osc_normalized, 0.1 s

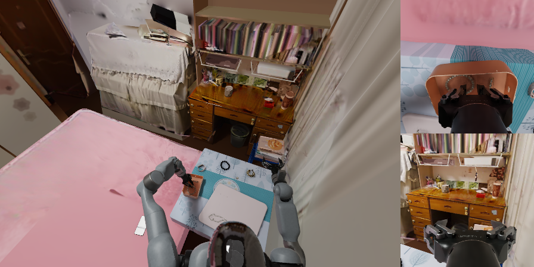R 654 -394 281, 97 -9 -24, -9 -100 0, 102. L 550 189 17, -13 -39 -91, 95 -31 -1, 25. Camera -46 66 1332, 66 4 -75, 2 -100 -3

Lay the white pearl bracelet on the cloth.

[0.000, 0.000, 0.000, 0.000, 0.000, 0.000, -1.00, -0.004, -0.003, -0.008, 0.000, 0.000, 0.000, 0.50]
